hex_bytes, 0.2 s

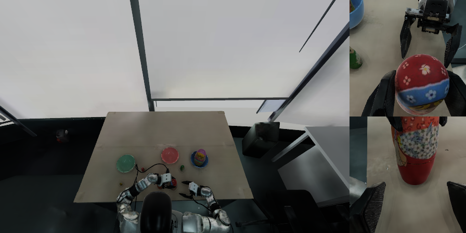R 68 1036 254, -93 27 25, 26 2 97, 68. L 16 983 273, 87 50 2, 3 -1 -100, 45. Camera 1077, 1 76 65, 100 -2 0

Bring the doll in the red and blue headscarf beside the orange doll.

8008008008008008002A48038017FF7F580480A2B4
